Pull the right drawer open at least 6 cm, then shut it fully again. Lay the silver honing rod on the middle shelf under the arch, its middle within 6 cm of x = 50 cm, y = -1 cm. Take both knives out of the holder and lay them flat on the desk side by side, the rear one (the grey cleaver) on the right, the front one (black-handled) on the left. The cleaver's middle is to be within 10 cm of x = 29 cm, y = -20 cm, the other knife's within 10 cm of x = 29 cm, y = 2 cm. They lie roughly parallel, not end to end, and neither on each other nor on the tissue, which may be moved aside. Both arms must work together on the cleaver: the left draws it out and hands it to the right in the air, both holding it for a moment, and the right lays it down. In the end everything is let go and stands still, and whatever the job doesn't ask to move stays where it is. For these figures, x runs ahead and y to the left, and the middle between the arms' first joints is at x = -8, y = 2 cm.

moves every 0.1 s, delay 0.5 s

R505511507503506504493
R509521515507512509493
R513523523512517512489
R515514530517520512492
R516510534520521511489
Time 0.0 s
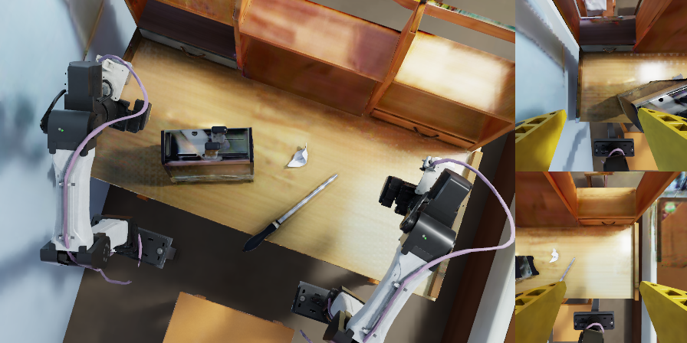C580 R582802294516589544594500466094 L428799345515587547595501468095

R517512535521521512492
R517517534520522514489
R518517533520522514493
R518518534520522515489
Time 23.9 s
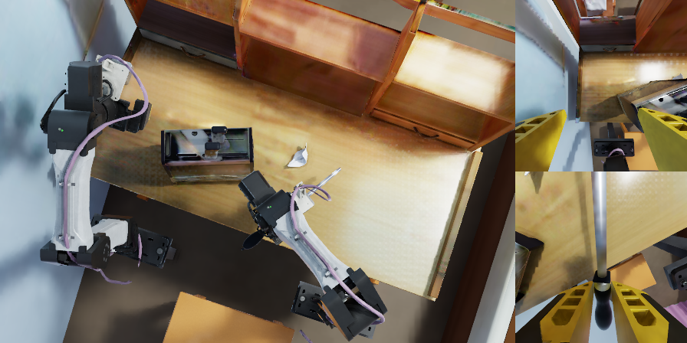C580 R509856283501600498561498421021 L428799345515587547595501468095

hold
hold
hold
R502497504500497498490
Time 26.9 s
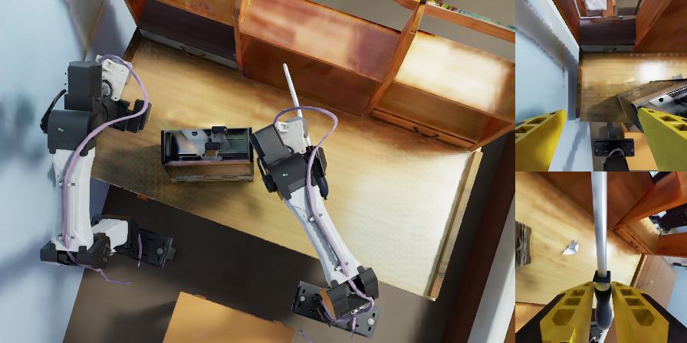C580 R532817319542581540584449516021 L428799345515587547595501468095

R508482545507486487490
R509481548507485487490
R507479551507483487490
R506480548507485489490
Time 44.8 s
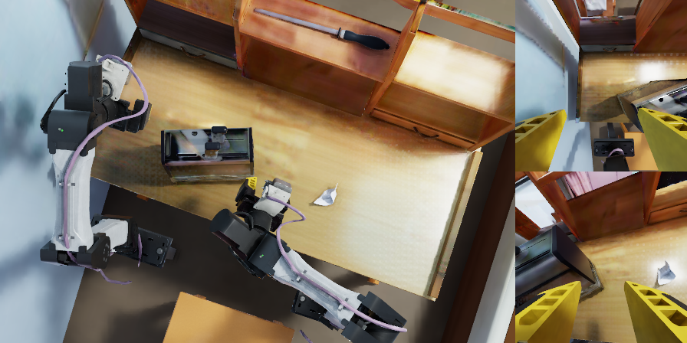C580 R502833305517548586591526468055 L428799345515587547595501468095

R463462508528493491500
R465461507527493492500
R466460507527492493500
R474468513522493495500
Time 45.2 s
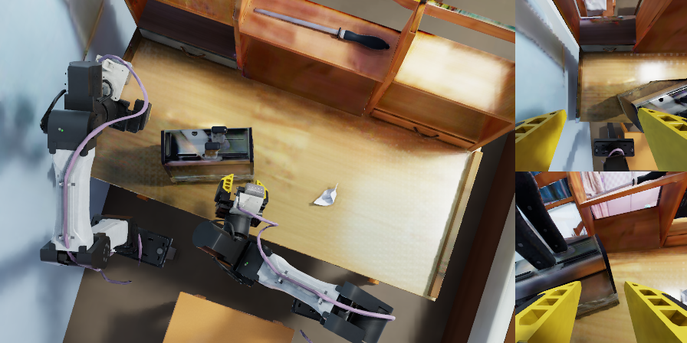C580 R490827307513523596596520482055 L428799345515587547595501468095

R482474517517494498500
R489478517513495502500
R494484517509496504500
R494494514506496503500
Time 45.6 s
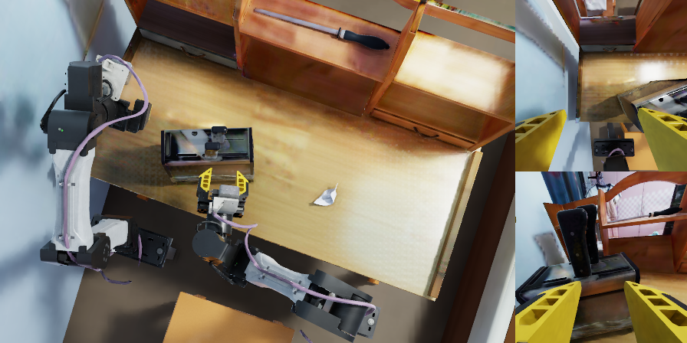C580 R479819311508501600599511492055 L428799345515587547595501468095

R493500512504495502500
R492502511503495502500
R492503511503495502500
R492503511503496502500
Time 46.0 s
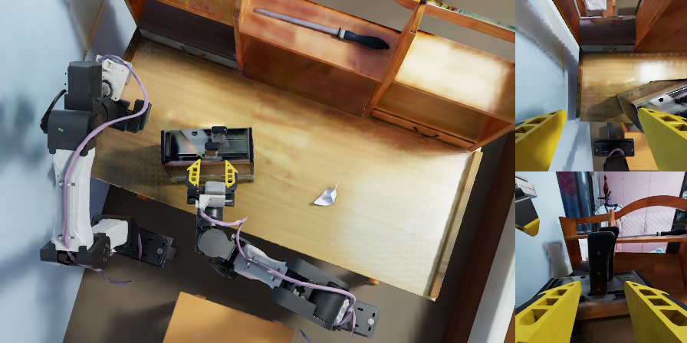C580 R476814316505490599600508496055 L428799345515587547595501468095

R493505511502496502500
R493505509502496502500
R494503506502496502500
R493504503502496502500
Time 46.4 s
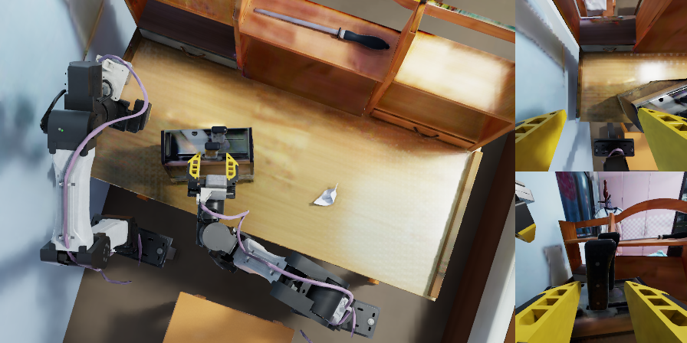C580 R476813319505488599600508496055 L428799345515587547595501468095

R493505502502496502500
R493505502501496502500
R493505502502496502500
R495503502501497502500
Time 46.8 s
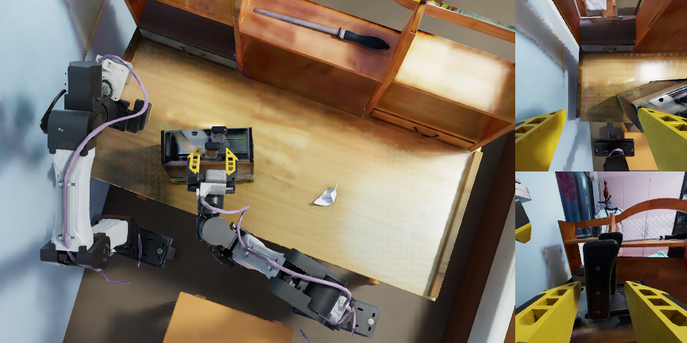C580 R476813321505487599600508496055 L428799345515587547595501468095

R497500501501498502500
R499498500
R500498500
hold
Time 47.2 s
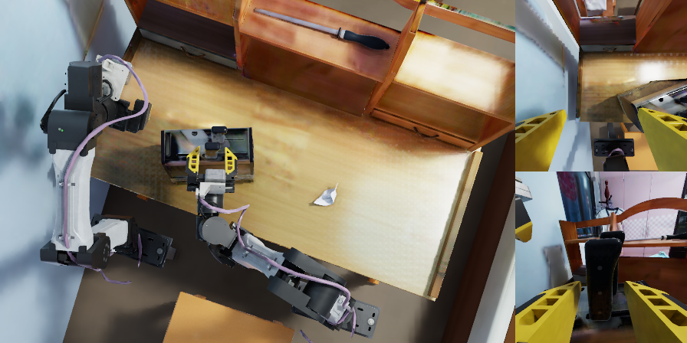C580 R474814322503487599600507498055 L428799345515587547595501468095

hold
hold
hold
R501499498500500500489
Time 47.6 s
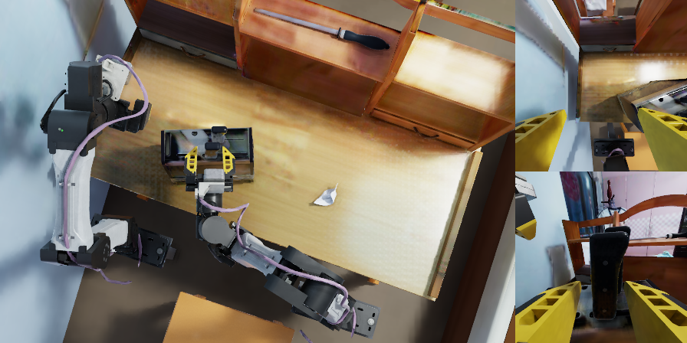C580 R474815322501487599600509500055 L428799345515587547595501468095

R503498496500500500489
R503498496500500500460
R503498496500500500460
R502498496500500500472
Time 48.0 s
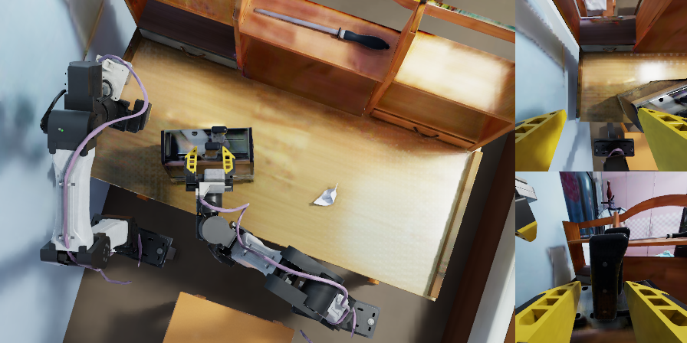C580 R474815322501486599600509500055 L428799345515587547595501468095

R502498496500500500471
R503498497500500500471
R503493498499500498490
R502488499497501496490
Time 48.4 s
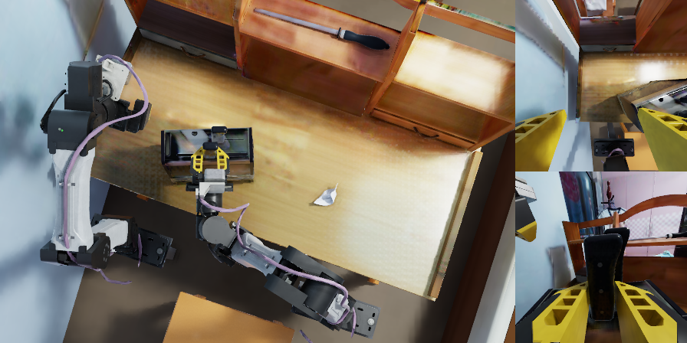C580 R474815322501486599600509500029 L428799345515587547595501468095

R501474499497501495490
R502460500498501497490
R502444500
R502432500502501503490
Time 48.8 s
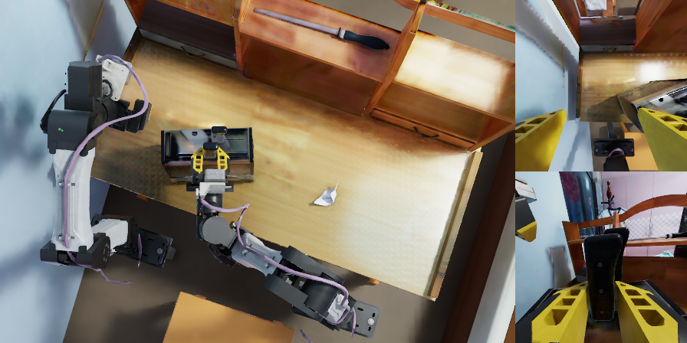C580 R474815322501487599600509501030 L428799345515587547595501468095

R502428499503501505490
R502430499503501504490
R502434499502501503490
R503436499
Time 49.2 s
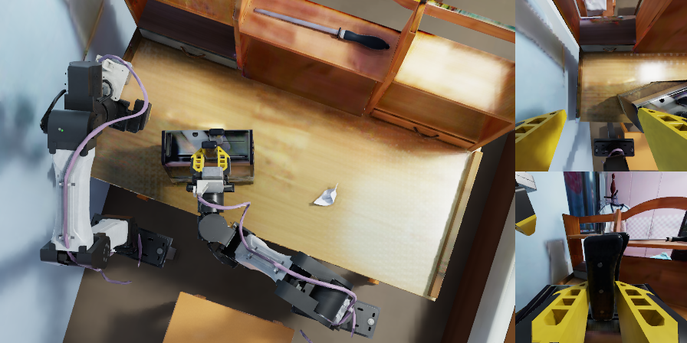C580 R474811322500492600600500500030 L428799345515587547595501468095

R504435499502500502490
R506432498503500504490
R507433496504500506490
R507435495506500508490
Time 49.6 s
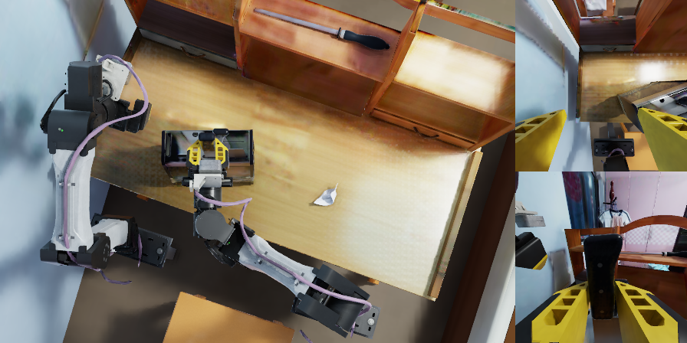C580 R474793322500491600600503500030 L428799345515587547595501468095

R507451495505500507490
R507464495504500506490
R506474496503500505490
R506476496504500505490
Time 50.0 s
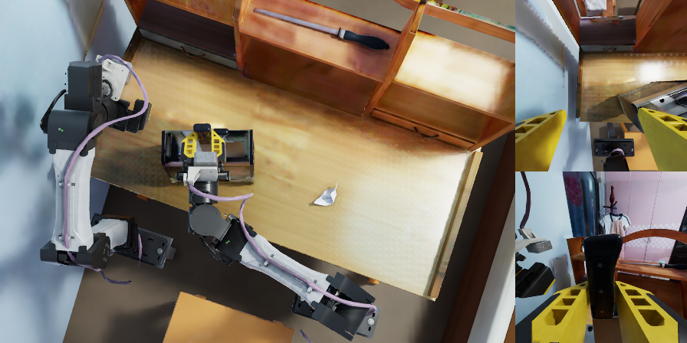C580 R473778322501491600600503500030 L428799345515587547595501468095

R506474496504500506490
R506472495505500507490
R506474496505500507490
R506481496504500505490
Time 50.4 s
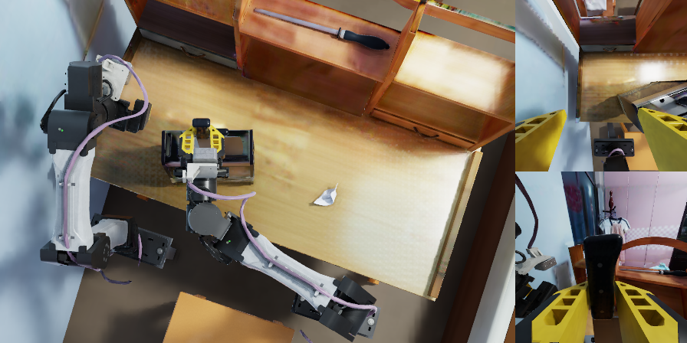C580 R473772322501490600600504500030 L428799345515587547595501468095

R504489498502500503490
R501495499
hold
R499502501
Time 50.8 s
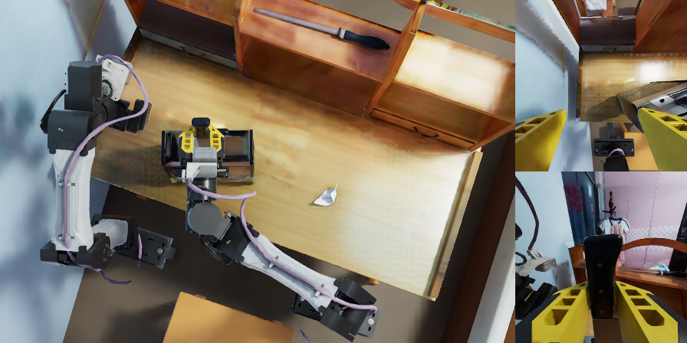C580 R474768322501489599600507500030 L428799345515587547595501468095

R499502501
R499502500
R499502500
R499502501
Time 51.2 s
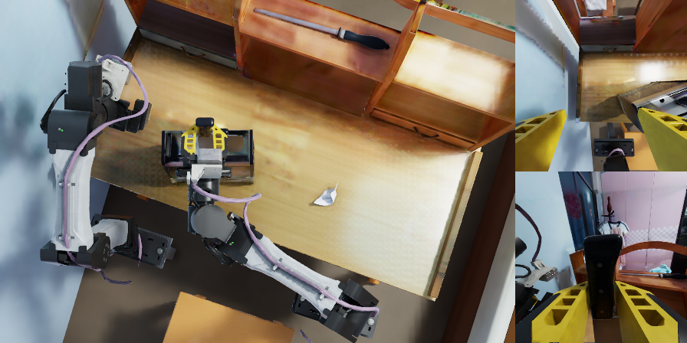C580 R475764321501486599600510500030 L428799345515587547595501468095

R499502501
R499502500
R499502500
R499502500
R511504499496500500490 L508499496503506496494
R522506497493500501490 L516499493505513493494
R532515494486499500490 L522498490507517490489
R539524493481499499490 L524494490509519489493
R531531494481498498490 L521493494509516490500
R529537495479497497490 L520494496508516490493
R529538495478496497490 L520495496508515490493
R535536494477497497490 L520496495508516490500
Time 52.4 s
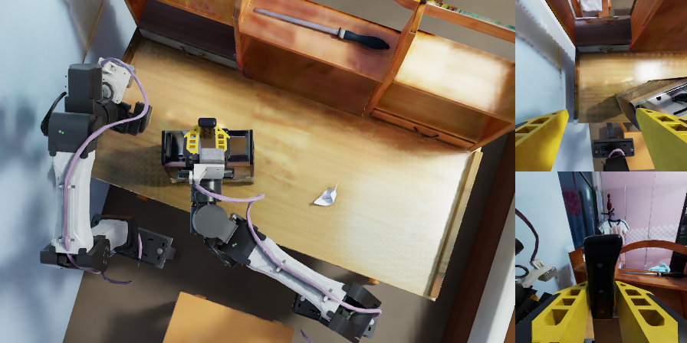C580 R479764320501491600599510499030 L431800342522586547592498461086

R529524493483498499490 L516495496507513492500
R533518491484499502490 L516493496507513492493
R535518492483499504490 L518494496507513492493
R542520493481500504490 L520495494507515491500
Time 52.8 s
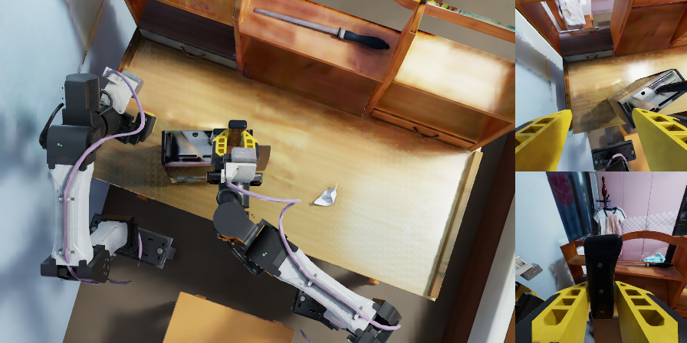C580 R491769318500507600599510499030 L436800340536580548585493449077

R532517494485500503490 L516495495506512492500
R527522496483500504490 L519493493508515491493
R526529501481500504490 L521493491509517489493
R519527502484499504490 L519494492508515490500
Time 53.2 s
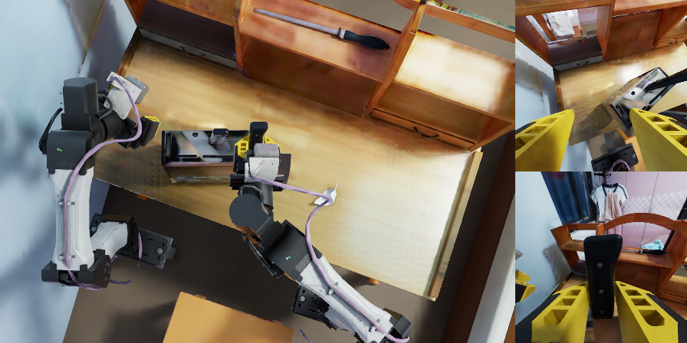C580 R502774317498523597599511500030 L440799338546575547579490439070

R518534508483501503490 L520493492509516489493
R512539511483500504490 L523492491510518488493
R507534511485500503490 L520493492508516490500
R503540515485501502490 L519492492508516490493
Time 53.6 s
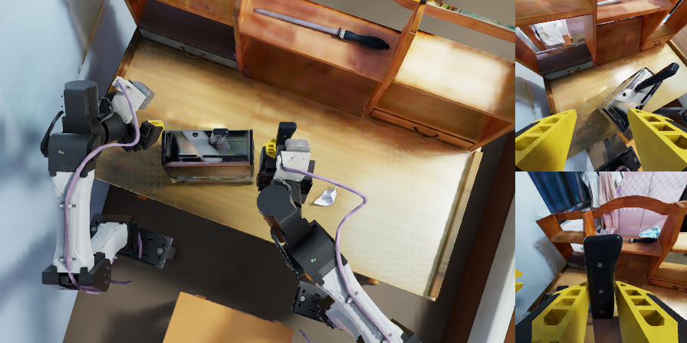C580 R513777316497537593599515497030 L445799336557570544570487429064

R498545517484501502490 L520491491509516489493
R498547520484502503490 L521494490508517489500
R500552521483503502490 L521494489508517489493
R500554520483503502490 L521492490509517489493
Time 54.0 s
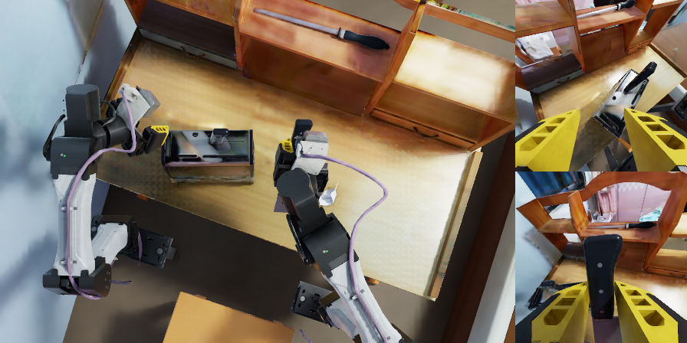C580 R521785318498550586598518492030 L450799334568562539558486420058

R499556518482502502490 L522493490509517488500
R499546513486502501490 L517493491508514490500
R499548512485502501490 L517494492508514490500
R500550512484502501490 L518494493508514490500
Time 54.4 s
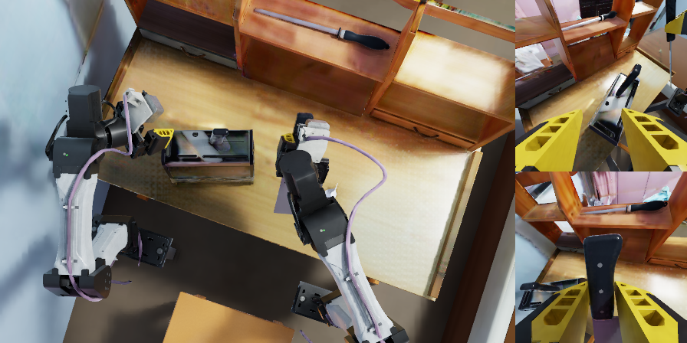C580 R521795324496561579598519490030 L454798332577554533547486413048

R501557515482502500490 L520496492508516489500
R502549512484502500490 L516496493507513491500
R500548511484502500490 L515497495507513491500
R500545510484502501490 L516499496506514490500
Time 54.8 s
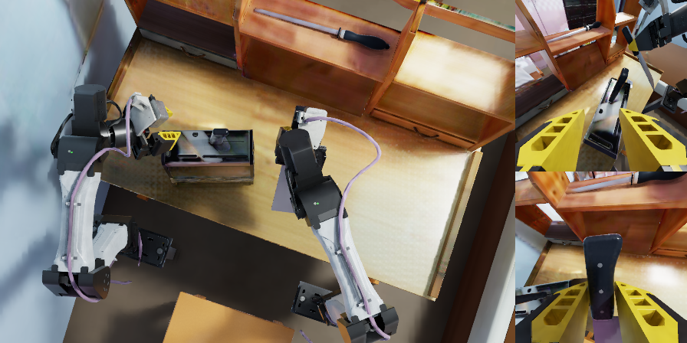C580 R520806329495570571597519487030 L458798331584547527536488407045

R501548513483502501490 L519501496506516489500
R502541509485502501490 L515500496505513491500
R503544506484502500490 L516499496506513491500
R502545505483502500490 L517498495507513491500
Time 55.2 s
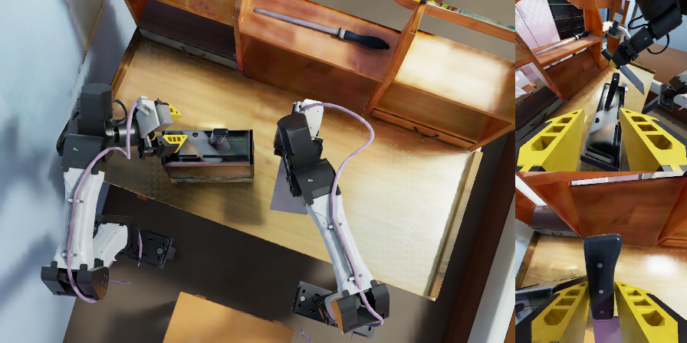C580 R520820333495580560597518484030 L463798329590540520525492403045

R502549509481502500490 L519501495506514490500
R503544504483502500490 L515500496504511492500
R504547502481502500490 L516499497503508493500
R504547501480502500490 L519499497503506494500
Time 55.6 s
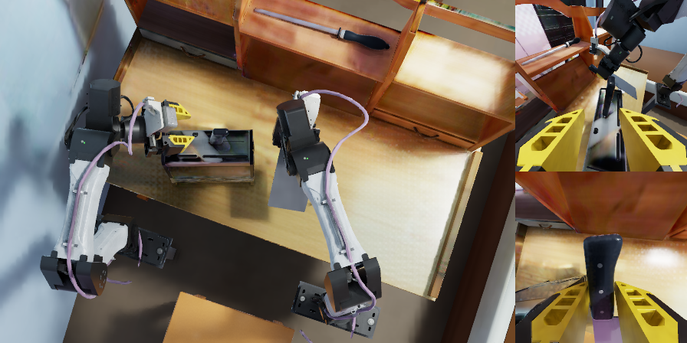C580 R519831338494586550597518482030 L467800329594533511514494401045

R502550506480502500490 L522501496502505495500
R503545500482502499490 L516498498501503496500
R504548497482502499490 L517496500502501497500
R503547498484502499490 L519498501
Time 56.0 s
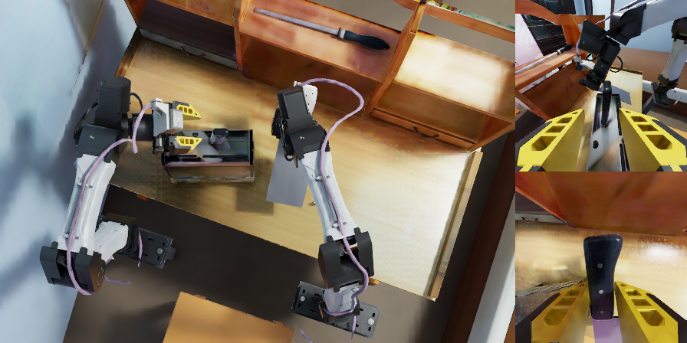C580 R519841343493591540596516479030 L472801329596528504504498400045

R503546503485503500490 L522502500
R503551499488503499490 L514501502
R502550494490503499490 L507498504
R502544490492502499490 L502498504
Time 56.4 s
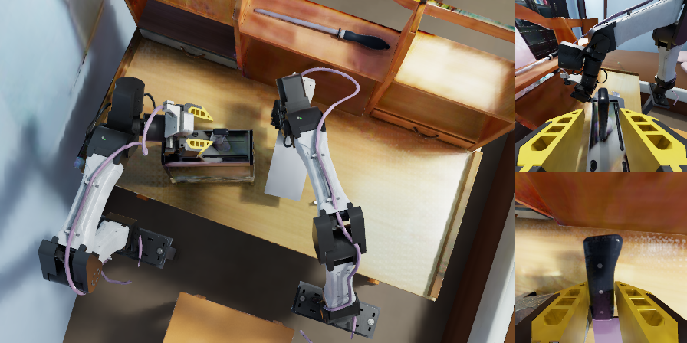C580 R518852349492595531596515477030 L477802328597525499499499400045

R502541486491502499490 L501499502
R502541482490502498490
R503541478488502498490
R504539476488502497490
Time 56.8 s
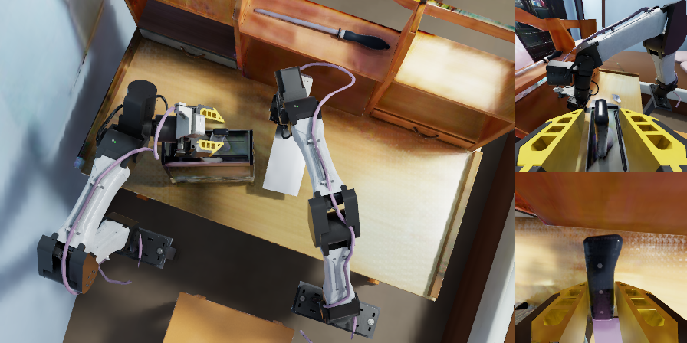C580 R518861354492596527596515475030 L483803327597525498498500400045

R505537477488502497490
R505535477488502497490
R505535477488502497490
R505535476488502497490
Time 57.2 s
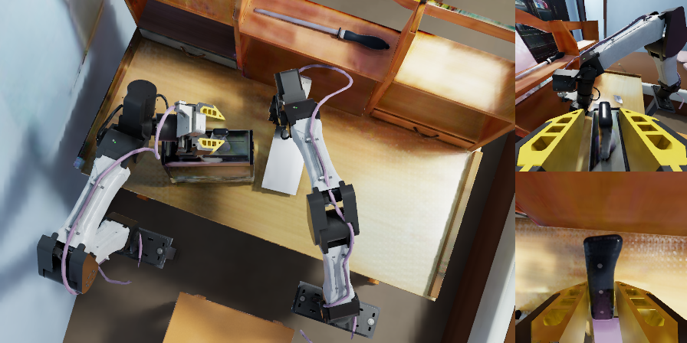C580 R517866355491596528596516475030 L483803328597524499499500400045

R505535476488502497490
R505532476488501497490
R505529478488501497490
R504527478488501497490
